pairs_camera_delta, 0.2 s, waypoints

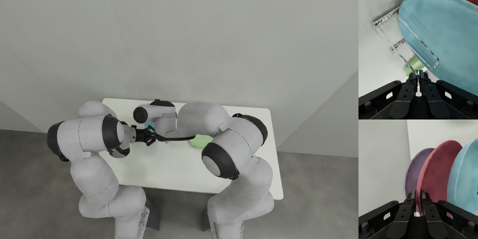R -115 -56 1151, 14 -12 98, -13 98 14, 7. L -119 97 1203, 88 5 47, 13 -98 -13, 3. Camera 1181, -2 -51 -86

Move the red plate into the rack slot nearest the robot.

R: position x=+0 y=+14 z=+19 rotation rx=+0.4 ry=-0.1 rz=+0.0 grip=-7 | L: position x=+0 y=+0 z=+0 rotation rx=+0.0 ry=-0.1 rz=+0.0 grip=-3
